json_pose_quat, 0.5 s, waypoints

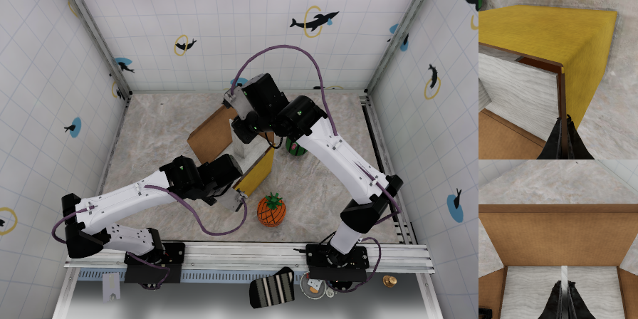R 288 23 356, 44 56 -70, 78 -63 -1, 4. L 171 74 225, 47 -14 -87, -70 54 -46, 2. Camera -165 -14 946, 50 4 -87, 2 -100 -3
{"right": {"position": [0.288, 0.023, 0.356], "rotation": [0.168, -0.833, -0.397, -0.347], "gripper": 0.004}, "left": {"position": [0.171, 0.074, 0.225], "rotation": [0.181, -0.444, 0.860, -0.176], "gripper": 0.002}}

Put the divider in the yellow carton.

{"right": {"position": [0.290, 0.025, 0.319], "rotation": [0.182, -0.819, -0.391, -0.379], "gripper": 0.000}, "left": {"position": [0.172, 0.074, 0.225], "rotation": [0.181, -0.444, 0.859, -0.176], "gripper": 0.000}}
